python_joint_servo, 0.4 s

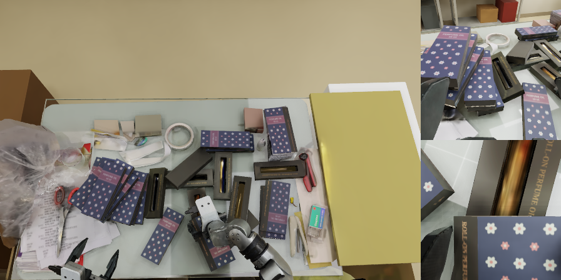R joints -37 -11 36 5 81 58 -54, 262 18 22, 37 29 -88, 38 -91 -15, 81. L joints 12 17 73 -39 -20 48 -82, 168 273 209, 90 -37 -24, -37 -93 5, 81. Camera 77 8 1117, 38 -2 -92, -2 -100 1
right.servo_j([-0.645, -0.193, 0.632, 0.084, 1.413, 1.019, -0.943])
right.gripper.move(0.081)
left.servo_j([0.213, 0.293, 1.282, -0.682, -0.342, 0.835, -1.439])
left.gripper.move(0.081)

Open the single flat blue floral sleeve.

right.servo_j([-0.658, -0.149, 0.646, 0.076, 1.423, 1.041, -1.067])
right.gripper.move(0.071)
